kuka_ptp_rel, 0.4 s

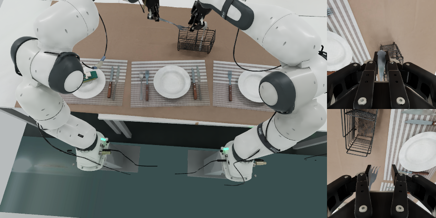R joints 17 5 6 -100 18 111 99, 540 -95 261, -1 31 -95, -99 -16 -4, 41. L joints -25 8 -8 -94 -6 114 -109, 568 76 272, 12 -20 -97, 98 -14 14, 14. Camera -184 -3 1022, 35 2 -94, 7 -100 1

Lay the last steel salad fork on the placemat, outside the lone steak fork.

R: PTP_REL {A1 0.20, A2 1.27, A3 0.07, A4 2.02, A5 0.25, A6 -0.56, A7 2.38}
R: GRIP(40.5)
L: PTP_REL {A1 0.59, A2 -0.93, A3 0.65, A4 -1.23, A5 -1.92, A6 -1.55, A7 -3.75}
L: GRIP(0.0)
